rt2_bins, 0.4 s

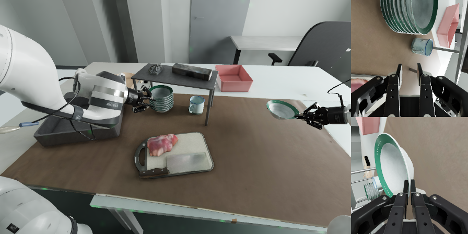R 566 -525 123, 56 59 -58, -39 -43 -81, 7. L 536 207 185, 58 -55 -60, 44 -42 80, 31. Camera -73 3 623, 75 11 -65, 12 -99 -2

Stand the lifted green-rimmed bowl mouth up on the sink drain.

0 97 208 136 128 129 143 255 97 104 131 129 130 95 167
